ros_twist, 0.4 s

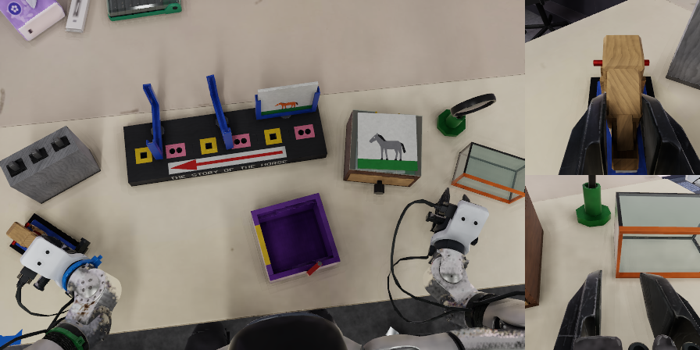R 257 -350 45, 85 -40 -34, -43 -90 0, 28. L 245 383 58, 56 72 -40, 79 -61 0, 21. Camera 70 17 958, 28 -3 -96, -11 -99 0

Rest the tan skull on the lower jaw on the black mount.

right_twist: {linear: {x: 0.000, y: 0.001, z: 0.000}, angular: {x: 0.00, y: 0.00, z: 0.00}}
right_gripper: {position: 0.027}
left_twist: {linear: {x: 0.002, y: -0.002, z: -0.015}, angular: {x: 0.01, y: -0.01, z: 0.00}}
left_gripper: {position: 0.000}
